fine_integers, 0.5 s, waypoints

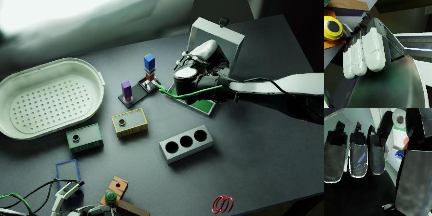R 523 -197 44, 0 -1 -100, -87 50 -1, 22, tips 42 97 68, 45 49 72, 24 75 5, 38 73 -10, 51 70 -25. L 262 207 69, 29 -19 -94, -68 -73 -6, 37, tips 34 -100 76, 37 -37 79, 22 -73 12, 37 -72 -1, 51 -71 -14. Camera -18 164 1008, 46 -17 -87, -35 -94 0
52295,-19676,4402,-15747,27174,-121,2188,4175,9656,6756,4504,4883,7239,2412,7496,489,3801,7265,-987,5079,6951,-2540,26242,20750,6871,28057,-11199,5362,3677,3417,-10000,7594,3658,-3737,7853,2198,-7282,1221,3702,-7198,-57,5142,-7057,-1379

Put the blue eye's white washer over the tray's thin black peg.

52201,-19596,3381,-15739,27195,-147,427,4176,9666,6758,4504,4880,7240,2411,7496,489,3808,7266,-980,5079,6951,-2540,26222,20755,6830,28061,-11199,5361,1884,3419,-10008,7593,3658,-3738,7853,2194,-7282,1216,3697,-7197,-63,5142,-7057,-1380
